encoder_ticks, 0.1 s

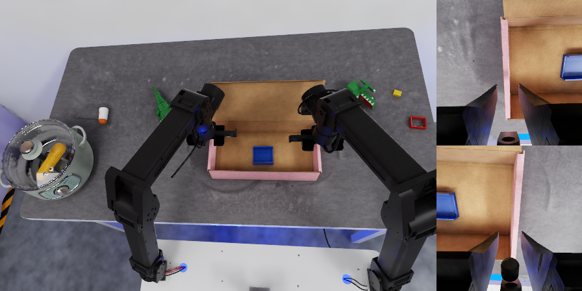R joints 23 110 92 -70 -1 23, 336 -159 108, 2 1 -100, 1 -100 -1, 30. L joints -24 113 99 -73 -1 -22, 355 152 113, 5 0 -100, -3 -100 0, 29. Camera -13 2 944, 40 14 -91, 4 -99 -13
2315,3302,3094,1246,2042,2306,30,1775,3335,3171,1222,2038,1799,29

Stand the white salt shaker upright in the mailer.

2309,3293,3096,1255,2064,2311,30,1779,3334,3173,1220,2038,1801,32
